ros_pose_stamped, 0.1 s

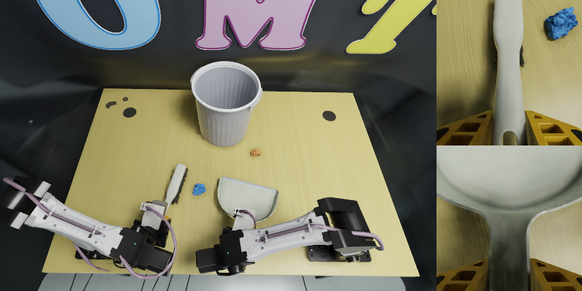R 35 -46 61, 50 -13 -86, -23 -97 1, 27. L 80 205 69, 73 -18 -66, -24 -97 0, 22. Camera -153 35 882, 53 -1 -85, 1 -100 2
right_pose: {position: {x: 0.0350, y: -0.0461, z: 0.0607}, orientation: {x: 0.958, y: -0.110, z: 0.263, w: 0.037}}
right_gripper: {position: 0.0271}
left_pose: {position: {x: 0.0801, y: 0.2051, z: 0.0687}, orientation: {x: 0.906, y: -0.110, z: 0.407, w: 0.048}}
left_gripper: {position: 0.0218}

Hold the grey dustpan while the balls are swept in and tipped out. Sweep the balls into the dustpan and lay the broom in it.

right_pose: {position: {x: 0.0350, y: -0.0462, z: 0.0605}, orientation: {x: 0.958, y: -0.110, z: 0.264, w: 0.037}}
right_gripper: {position: 0.0000}
left_gripper: {position: 0.0000}
